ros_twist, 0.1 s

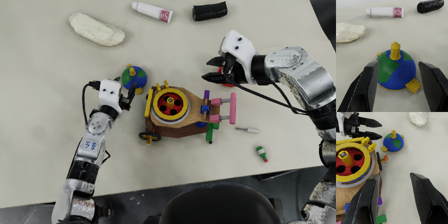R 375 -81 204, 40 72 -57, 88 -48 1, 33. L 443 123 77, 88 -41 -23, -43 -90 -4, 44. Camera 94 49 686, 37 -5 -93, -13 -99 0

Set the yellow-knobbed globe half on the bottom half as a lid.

right_twist: {linear: {x: 0.020, y: -0.174, z: -0.028}, angular: {x: 0.03, y: -0.03, z: -0.10}}
right_gripper: {position: 0.040}
left_twist: {linear: {x: 0.060, y: -0.027, z: -0.009}, angular: {x: 0.03, y: 0.30, z: 0.27}}
left_gripper: {position: 0.042}
